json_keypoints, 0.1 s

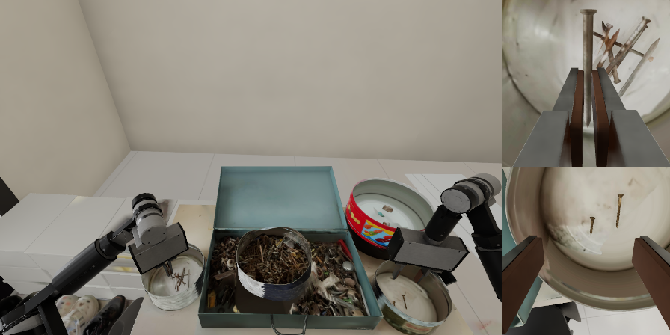R 495 -431 136, -1 0 -100, -22 -97 1, 50. L 544 259 76, 0 0 -100, 59 -81 0, 4. Base. Camera 130 -2 777, 81 1 -59, 1 -100 0
{"right": {"points": [496.3, -430.6, 255.7, 503.3, -397.1, 135.5, 487.6, -465.0, 135.9]}, "left": {"points": [543.5, 259.2, 196.2, 550.9, 249.7, 76.2, 536.7, 269.1, 76.2]}, "base": [0.0, 0.0, 0.000]}

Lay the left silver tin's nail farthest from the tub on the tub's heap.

{"right": {"points": [496.1, -430.7, 255.5, 503.3, -396.8, 135.4, 487.4, -465.3, 135.7]}, "left": {"points": [546.8, 225.9, 227.2, 553.3, 215.4, 107.4, 542.1, 232.0, 107.0]}}
